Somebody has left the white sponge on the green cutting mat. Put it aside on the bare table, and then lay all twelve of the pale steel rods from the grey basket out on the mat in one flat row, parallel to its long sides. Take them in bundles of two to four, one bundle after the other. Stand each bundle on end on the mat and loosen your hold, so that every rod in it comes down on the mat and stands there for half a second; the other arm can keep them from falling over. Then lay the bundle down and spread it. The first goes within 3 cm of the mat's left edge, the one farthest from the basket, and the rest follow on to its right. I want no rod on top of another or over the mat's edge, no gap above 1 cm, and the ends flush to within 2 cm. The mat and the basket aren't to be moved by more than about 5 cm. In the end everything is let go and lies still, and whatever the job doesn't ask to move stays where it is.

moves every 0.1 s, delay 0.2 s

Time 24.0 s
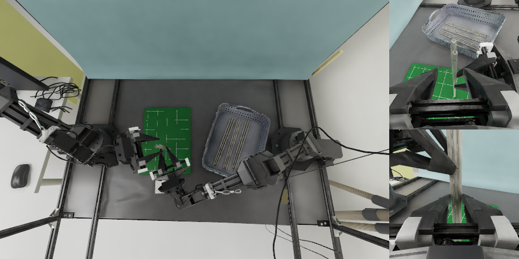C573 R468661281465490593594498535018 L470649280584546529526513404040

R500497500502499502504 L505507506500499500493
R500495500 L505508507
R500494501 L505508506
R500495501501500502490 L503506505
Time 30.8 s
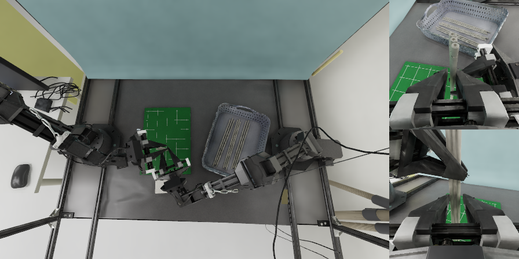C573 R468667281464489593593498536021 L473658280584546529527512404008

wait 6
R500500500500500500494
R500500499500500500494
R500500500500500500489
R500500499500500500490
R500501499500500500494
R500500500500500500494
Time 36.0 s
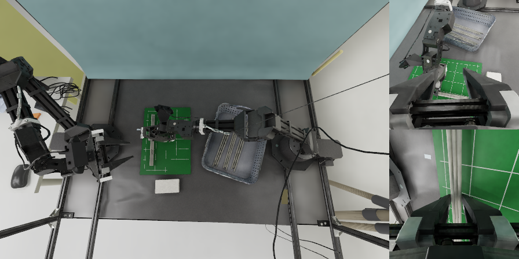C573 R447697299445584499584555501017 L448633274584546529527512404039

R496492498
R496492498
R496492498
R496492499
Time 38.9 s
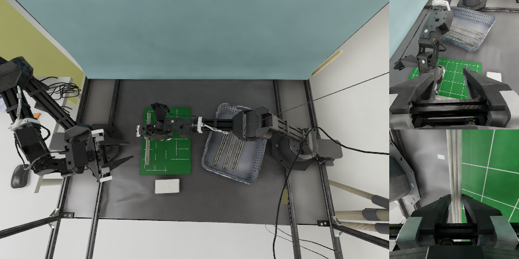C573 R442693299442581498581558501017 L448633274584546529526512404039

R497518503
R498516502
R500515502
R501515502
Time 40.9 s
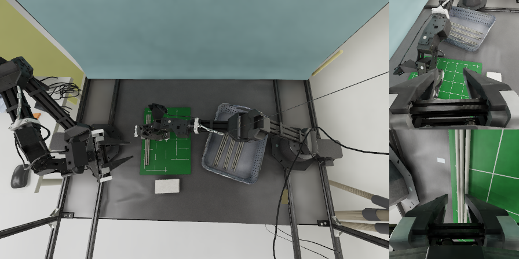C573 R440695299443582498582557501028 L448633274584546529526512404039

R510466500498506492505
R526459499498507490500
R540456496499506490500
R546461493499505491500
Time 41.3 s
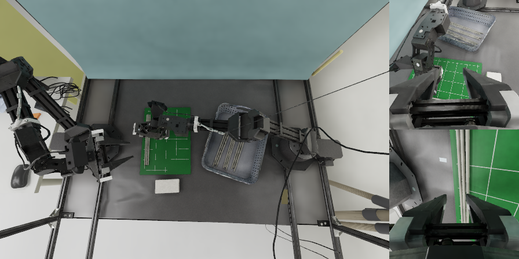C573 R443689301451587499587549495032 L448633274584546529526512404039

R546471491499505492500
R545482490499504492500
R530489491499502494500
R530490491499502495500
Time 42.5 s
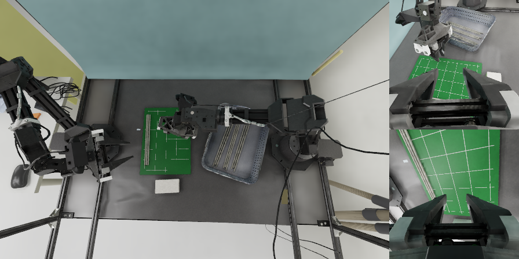C573 R480672298471596502594528480032 L448633274584546529526512404039

R539500493499503492500
R546500493499504491500
R533500494499503494500
R533503494499503493500
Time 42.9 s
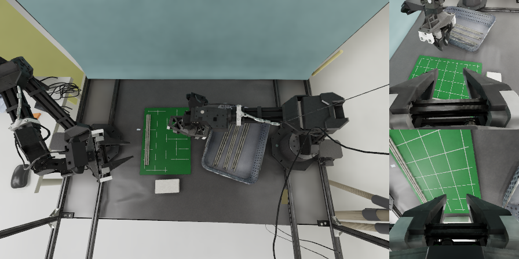C573 R491670298478598501594522475032 L448633274584546529526512404039

R540507494499503492500
R547506495499504491500
R534505496499503493500
R534507497499503493500
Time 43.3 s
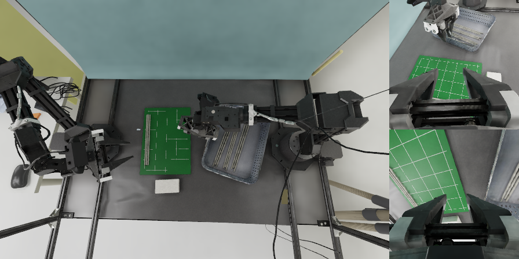C573 R503669297484599501595515471032 L448633274584546529526512404039

R540509497499504491500
R547509498498505490500
R535508498499504492500
R534513499499504492500
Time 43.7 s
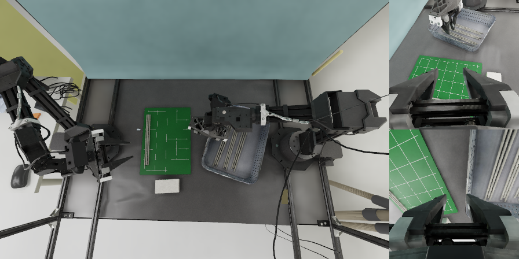C573 R514670296491600500594509468032 L448633274584546529526512404039

R539520499499505491500
R545523500498506490500
R539531500499504492500
R532539500499503494500
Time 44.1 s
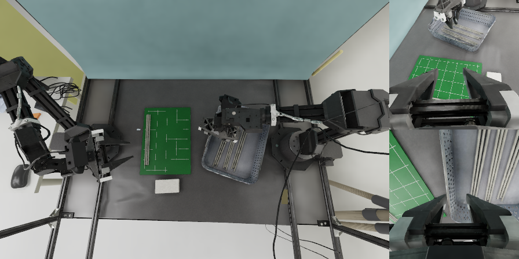C573 R525673295497600499593502464032 L448633274584546529526512404039

R526542499500502496500
R520532499500502496500
R516529499500501496500
R513529499500501496500
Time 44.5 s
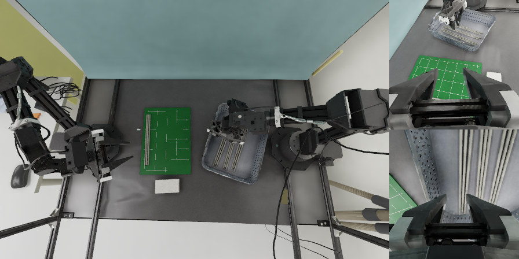C573 R532682295499600499593501462032 L448633274584546529526512404039

R512531500500501496500
R512528500499501495500
R512526500499501495500
R512523499499501495500
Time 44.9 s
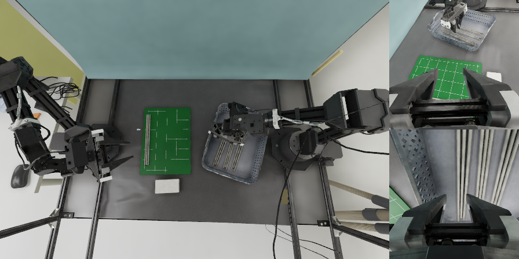C573 R532688296497600500593502462032 L448633274584546529526512404039

R512521499500501495500
R513521499500501494500
R512520499500500495500
R512520499499500495500
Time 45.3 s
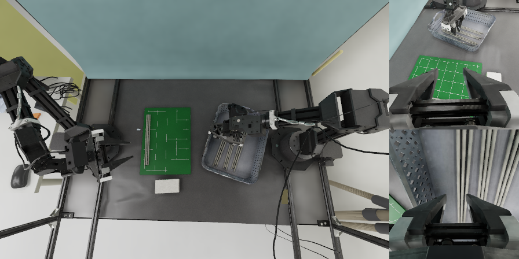C573 R533691296497600500592502462032 L448633274584546529526512404039

R512517498499501495500
R513515499499501495500
R512513499499501495500
R513512499499501494500
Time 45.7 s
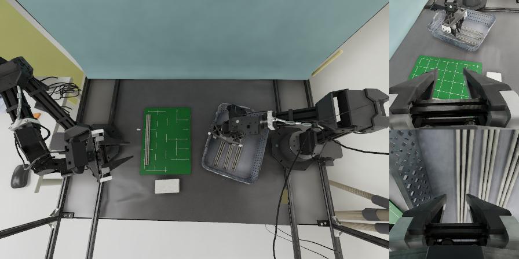C573 R533693296497600499592502462032 L448633274584546529526512404039

R512512498500500494500
R513512499500500494500
R509509499500500496500
R506505499
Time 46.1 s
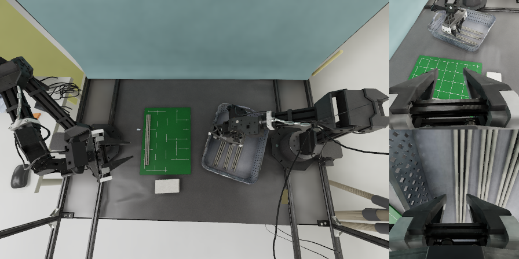C573 R535695296500600499592499462032 L448633274584546529526512404039

R503502499
hold
hold
hold
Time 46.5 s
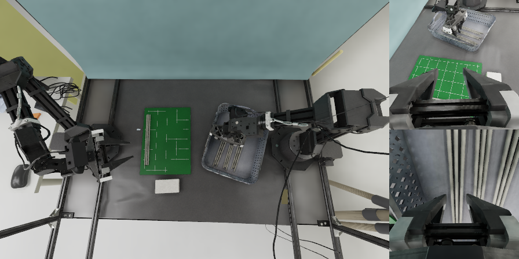C573 R536696296502600499592498461032 L448633274584546529526512404039

hold
R500503500500501501500
R501506500500503500500
R501506499
R500506500
R500507500
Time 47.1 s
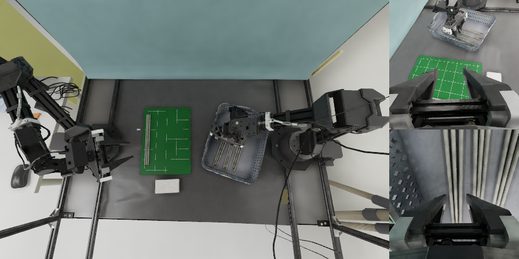C573 R536698296502600499591498459032 L448633274584546529526512404039

R500507500
R500507500
R500507500
R500505500
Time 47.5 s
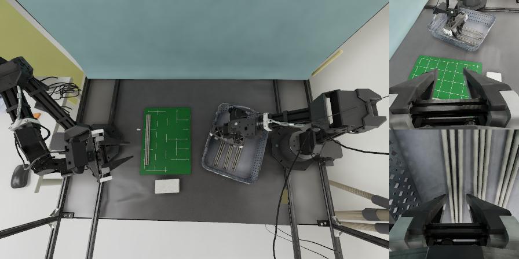C573 R536700296502600499591498459032 L448633274584546529526512404039

R500502500
hold
hold
hold
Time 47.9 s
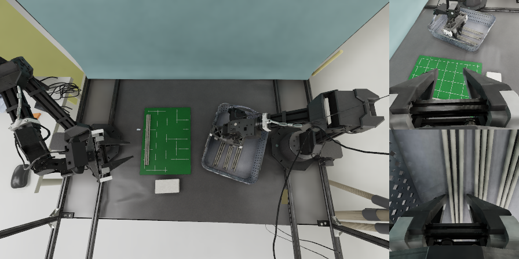C573 R536700296502600499591498459032 L448633274584546529526512404039

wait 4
R500500500
R500500500500500500479
R500500500500500500479
R501500500500500500487
R501500500500500500494
R501500500500500500493
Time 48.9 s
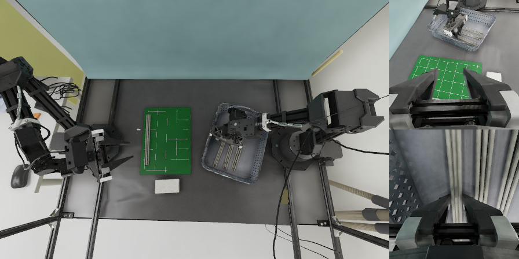C573 R536701296502600500591498459018 L448633274584546529526512404039

R501500500500500500493
R501496500500500500504
R501492500
R501478500500500500490
R499464500
R497450500500499502504
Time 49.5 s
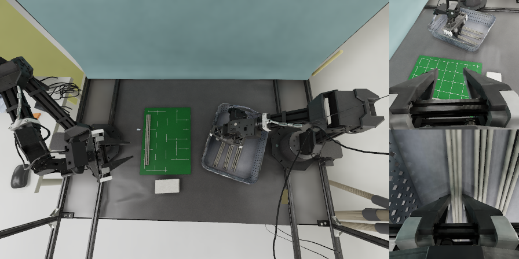C573 R537699296504600499591496459018 L448633274584546529526512404039

R494441500
R494457500
R494475499500499503500
R494488499
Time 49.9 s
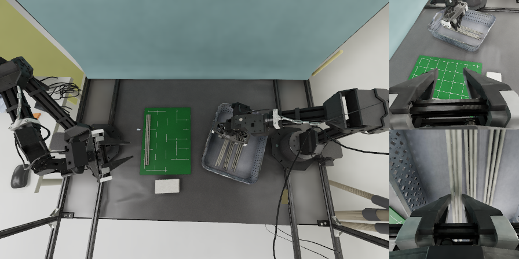C573 R538685296505600499591496458018 L448633274584546529526512404039

R493490499500499503500
R493491499500499503500
R493491499500499503500
R495493499
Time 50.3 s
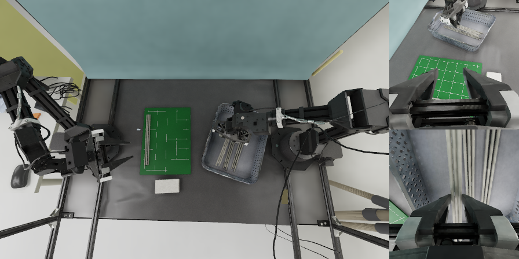C573 R538684296504600499591496458018 L448633274584546529526512404039

R497496499
R498498499
hold
hold
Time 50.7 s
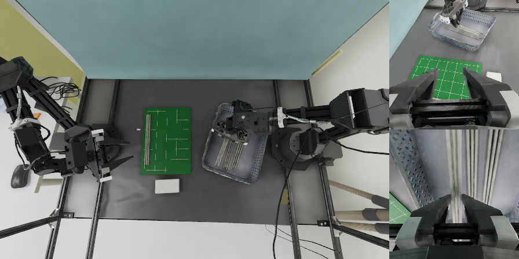C573 R536682296503600499591497459018 L448633274584546529526512404039

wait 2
R496485501507498500500
R493471501514495500500
R494474500513495500500
R489474498512496500500
R483472499513497500500
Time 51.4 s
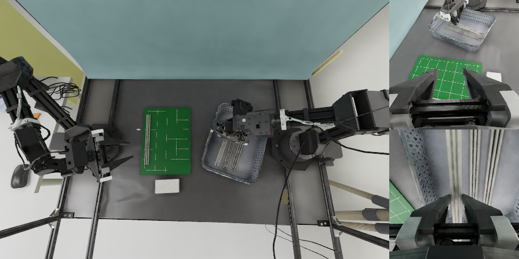C573 R534674295502599512593502464018 L448633274584546529526512404039

R479468497515496499500
R473475493515496499500
R468482491515496498500
R465486490515496499500
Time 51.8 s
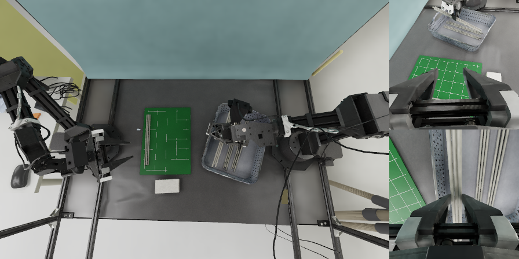C573 R526664293500596528595508470018 L448633274584546529526512404039

R462491490516496499500
R460493491516496499500
R460495491516496499500
R460497492516496499500
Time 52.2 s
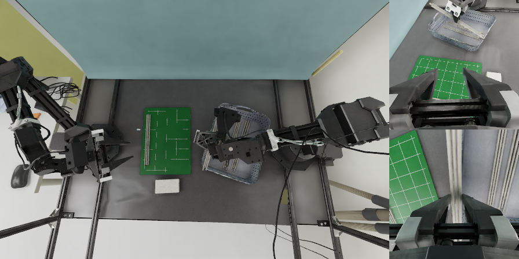C573 R514660289499591542597512478018 L448633274584546529526512404039

R459498493516496500500
R458498494516496500500
R472498498511498500500
R472498498513497500500
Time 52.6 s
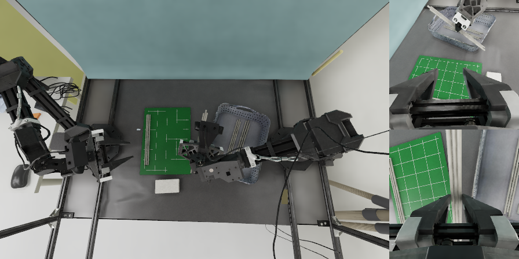C573 R499659285496582558598515486018 L448633274584546529526512404039

R467498499516496500500
R469499498515496499500
R468498497517495500500
R466496497520494500500
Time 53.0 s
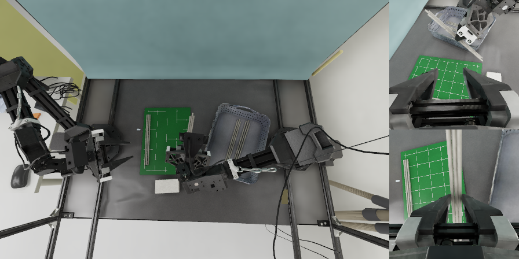C573 R490660283494573568599515492018 L448633274584546529526512404039

R466496497523493500500
R469495497524493500500
R474494498524493501500
R477492499524493501500
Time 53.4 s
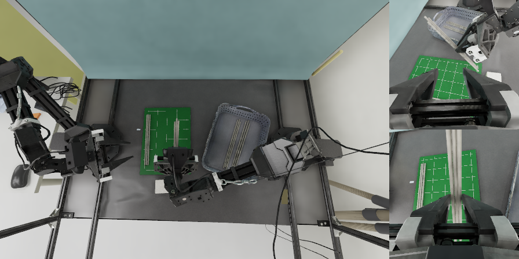C573 R477660281487553584599514506018 L448633274584546529526512404039

R481492500524493501500
R484492500523493501500
R488491500523493502500
R490490500524492502500
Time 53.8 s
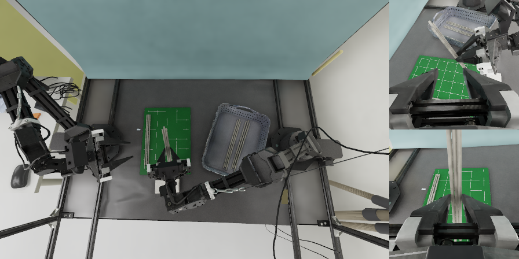C573 R472661280480533592598511517018 L448633274584546529526512404039

R494492501524492501500 L507506502
R497494502524492500500 L515512504
R498494501523492500500 L525521509
R499492501523493501500 L530527511
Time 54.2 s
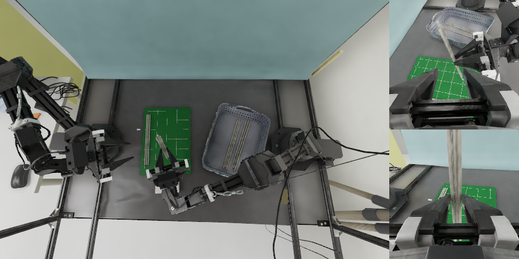C573 R469659280471508595596505529018 L450634273585546528525512404039

R499491500517494502500 L523522509
R500495500510497502500 L523522509
R500499501504499501500 L524523508
R500501502 L521521509
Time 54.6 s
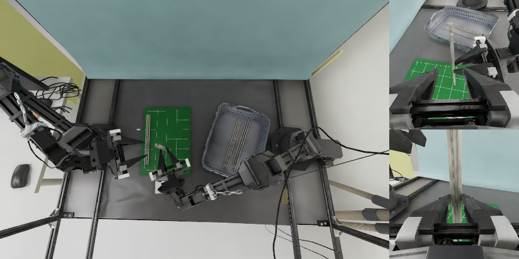C573 R469659280465491593594499535018 L460641275584546528525512404039

R500503502 L518519508
R500503502 L515516507
R500502502 L513515507
R500501503 L511513507
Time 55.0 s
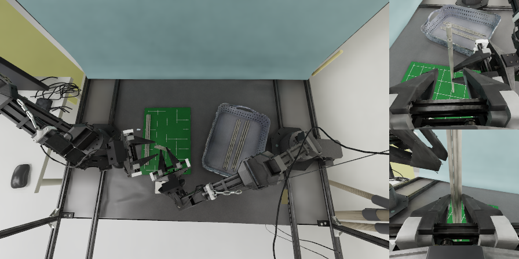C573 R469661280464490593593498536018 L467647277584546528525512404039

R500499503 L507509505
R500498503 L505508505500498501481
R500498503 L505507505500498500481
R500499503 L505507506500498500488
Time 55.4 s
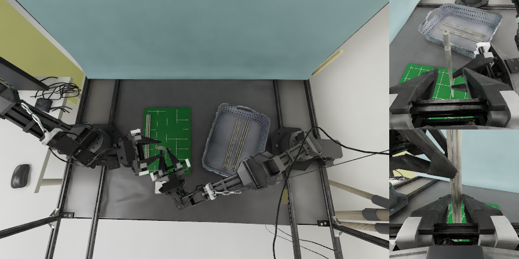C573 R469662280464490593593498536018 L470650278584546528525513404032

R500499503 L505506507
R500499503 L505506506
R500498503 L504506506
R500497503 L502503505
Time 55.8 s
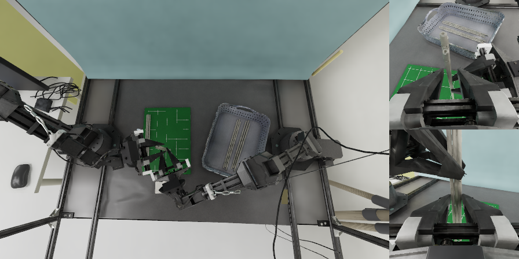C573 R469663280464490593593498536018 L473652279584546529526513404021

R500497503 L500502504
R500496503 L499501504
R500497503 L499500504
R500498503 L499500504
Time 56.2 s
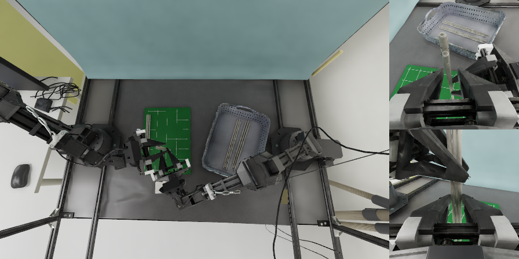C573 R468662280464490593593498536018 L473653279584546529526513404021

R500498502 L499500504
R500499502 L499500504
R500499502 L499500502
R500499502
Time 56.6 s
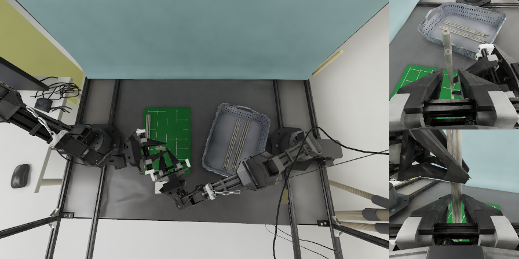C573 R468662280464489593593499536018 L474653280584546529526513404021

hold
hold
hold
hold
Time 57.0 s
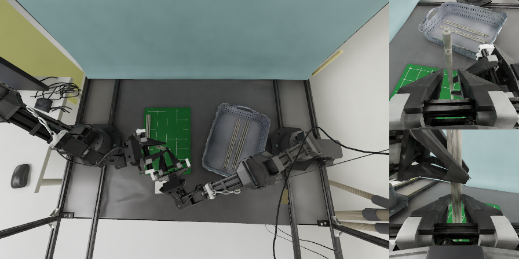C573 R468662281464489593593499536018 L473653280584546530527513405021

L499500501500500500486
L499500501500500500486
L499500500500501500493
hold
hold
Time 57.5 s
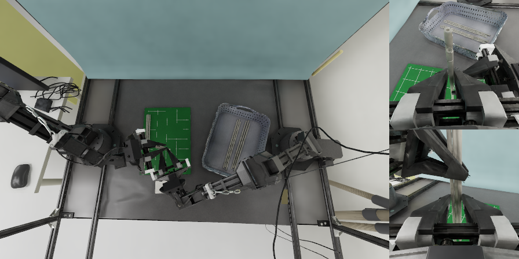C573 R468662281464489593593499536018 L473653280584546529527512404004

hold
hold
R500502500500500500509 L500501501
R500504501 L501503501
R500506500 L501506501
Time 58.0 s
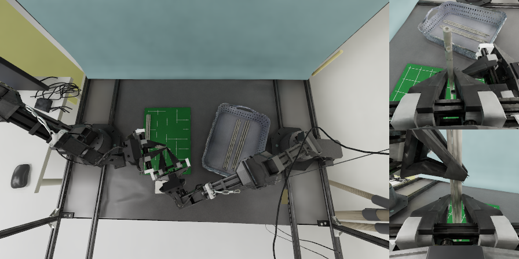C573 R468662281464489593593499536018 L473653280584546529526512404004

R500508500 L500508502
R500512501 L500511502
R500512500 L500511502
R500513501 L500511502
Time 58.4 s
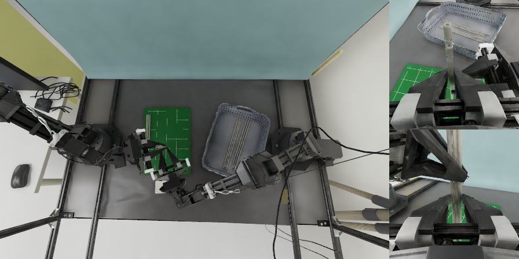C573 R468663281465489593593499536018 L473655280584545529526512404004

R499513501 L500512501
R499513500 L500512502
R500513500 L500511502
R500514500 L500510502
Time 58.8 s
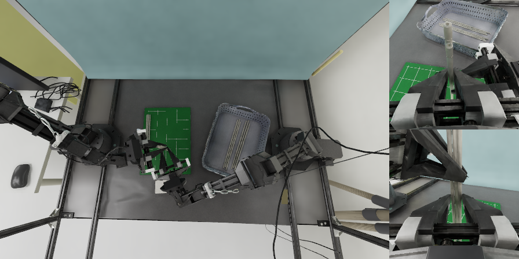C573 R468665281464488593593499536018 L473658280584545529526512404004

R499513500 L500509501
R499511500500499499514 L500507501501499501505
R499508501 L500505501501499501505
R500507501500500500496 L499504501
